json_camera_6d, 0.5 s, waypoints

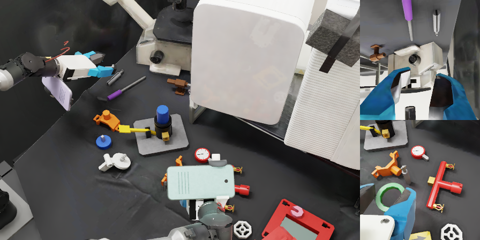R 48 192 1126, -4 -15 99, 100 -4 3, 51. L -234 -185 1403, 56 -11 82, -70 -59 40, 38. Camera 1119, 0 -63 -78
{"right": {"position": [0.048, 0.192, 1.126], "rotation": [-0.039, -0.987, -0.153, 0.999, -0.044, 0.029], "gripper": 0.051}, "left": {"position": [-0.234, -0.185, 1.403], "rotation": [-0.442, 0.800, 0.406, -0.700, -0.591, 0.401], "gripper": 0.038}}

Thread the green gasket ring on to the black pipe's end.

{"right": {"position": [0.029, 0.114, 1.146], "rotation": [-0.068, -0.984, -0.164, 0.997, -0.073, 0.030], "gripper": 0.011}, "left": {"position": [-0.234, -0.185, 1.403], "rotation": [-0.442, 0.801, 0.404, -0.701, -0.590, 0.402], "gripper": 0.039}}
